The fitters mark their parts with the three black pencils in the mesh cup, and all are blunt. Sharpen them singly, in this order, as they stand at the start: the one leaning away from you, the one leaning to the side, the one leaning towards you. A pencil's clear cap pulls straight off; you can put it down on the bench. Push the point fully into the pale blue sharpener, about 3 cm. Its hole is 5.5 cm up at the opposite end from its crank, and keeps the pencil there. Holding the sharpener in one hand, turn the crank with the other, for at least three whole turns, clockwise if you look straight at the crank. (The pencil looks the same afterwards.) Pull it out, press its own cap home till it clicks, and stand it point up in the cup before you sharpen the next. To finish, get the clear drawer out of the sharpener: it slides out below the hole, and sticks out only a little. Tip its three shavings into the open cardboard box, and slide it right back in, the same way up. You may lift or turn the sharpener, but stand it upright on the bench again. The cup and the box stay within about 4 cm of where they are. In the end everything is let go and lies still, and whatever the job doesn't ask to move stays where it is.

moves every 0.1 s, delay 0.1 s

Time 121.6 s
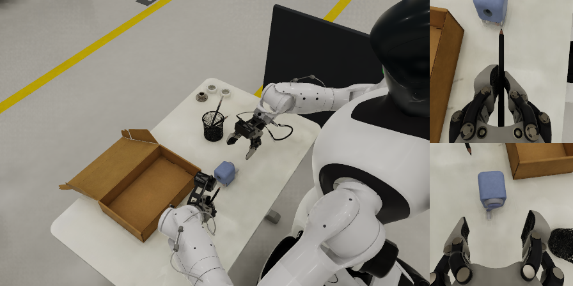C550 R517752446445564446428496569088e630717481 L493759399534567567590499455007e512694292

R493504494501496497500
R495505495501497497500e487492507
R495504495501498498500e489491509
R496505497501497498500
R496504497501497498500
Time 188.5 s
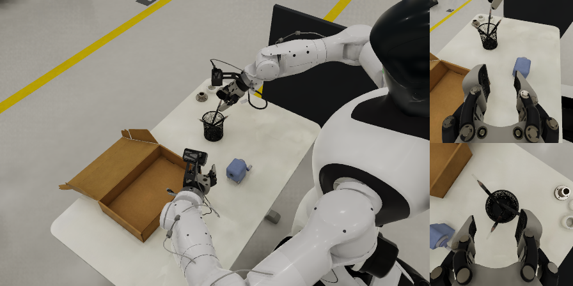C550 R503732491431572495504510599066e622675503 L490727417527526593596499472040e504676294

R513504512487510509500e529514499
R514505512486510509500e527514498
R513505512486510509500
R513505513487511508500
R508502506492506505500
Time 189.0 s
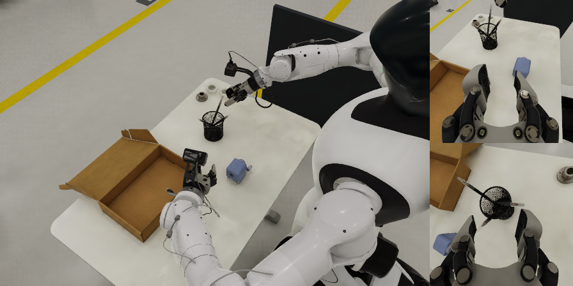C550 R509734499420560494519535592066e635680502 L490727417527526593596499472040e504676294

R507501504493505505500
R506500505492506506500
R509503508492506505500
R504500503496503504500
R503500503497503503500
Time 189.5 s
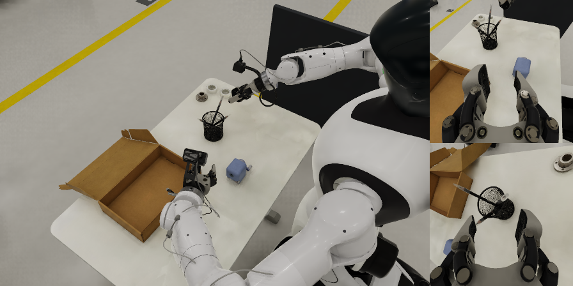C550 R513736503415553495524547585066e641681502 L490727417527526593596499472040e504676294

R503500503496503503500
R504500503495504503500
R504500504495504504500
R504500504495503504500
R503501503496503503500
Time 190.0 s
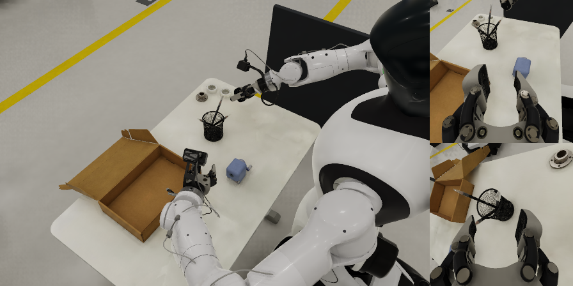C550 R515736504412548496527555579066e643681501 L490727417527526593596499472040e504676294

R501499504498502502500
R500499502
R500498502
R500499503
R500499502
R500499502
R500499502
R499499502
R499499502
R499499502
R500499502
R500499502
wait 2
R488500506501501500468
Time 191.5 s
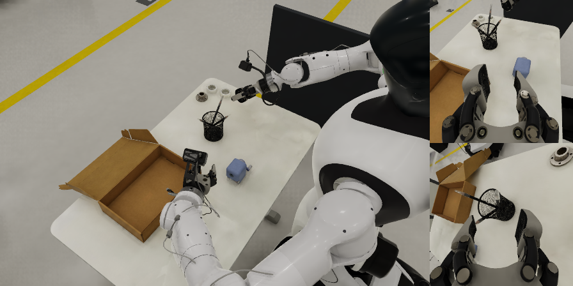C550 R515736505411546496527557578066e643682501 L490727417527526593596499472040e504676294

R479501509501501499468
R480500506500500500478
R485501505500500500495
R487503504
R487502502
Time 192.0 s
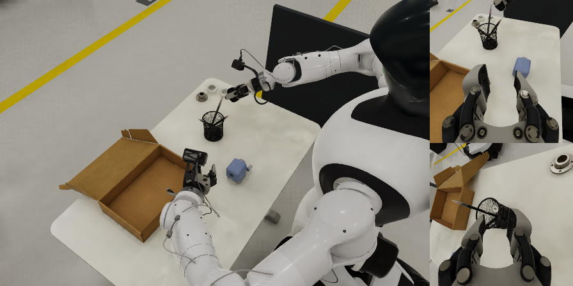C550 R507738508412547497528557577035e637684501 L490727417527526593596499472040e504676294

R492502501
R494503500
R494503500
R493504500
R493504500
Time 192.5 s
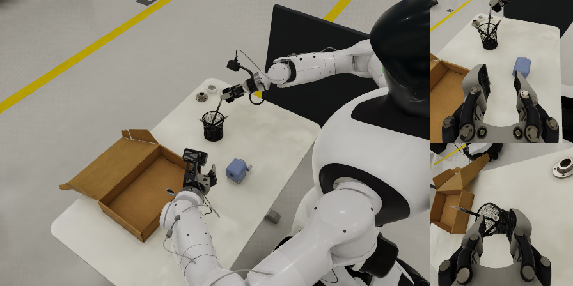C550 R503739508412547498528557577035e633686501 L490727417527526593596499472040e504676294

R493505499
R495503499
R498502499501500500466
R500501500501500500465
R500501499500500499478
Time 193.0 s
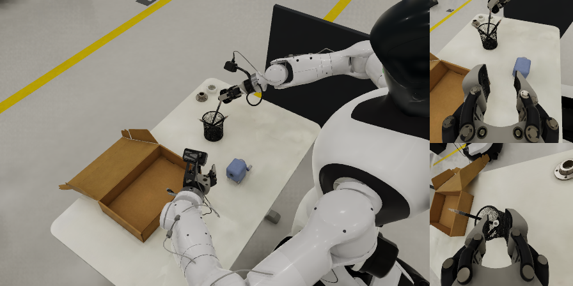C550 R502740509412547498528557578010e631687501 L490727417527526593596499472040e504676294

R500501499500499499491
R500501498500499500492
R500501499500500500492
hold
hold
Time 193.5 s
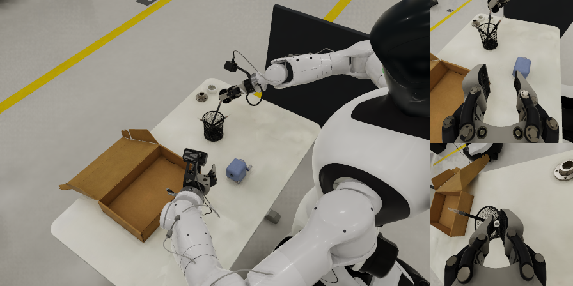C550 R502740509412547498528557578010e631686501 L490727417527526593596499472040e504677294

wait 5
R504490504 L501503507507501504500
R508479509 L503506514514502509500
R510468514 L506511514513503508500
R509463514 L505510512511502507500
R508465513 L502508511510501506500
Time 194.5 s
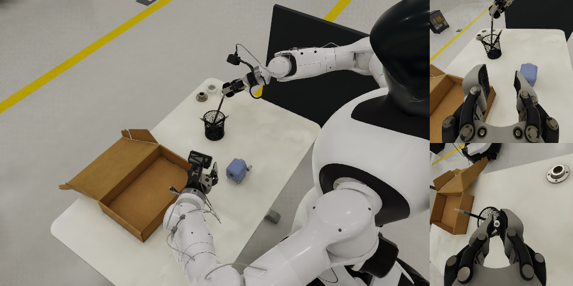C550 R506729514412548498529556577010e636682502 L492729423528510596594518471040e503683300

R509465513 L503508510509502506500
R510464513 L502508510509502506500
R510463514 L502507511510502506500
R505475508 L502506507506501504500
R501484487499500502492 L502506508507501505500
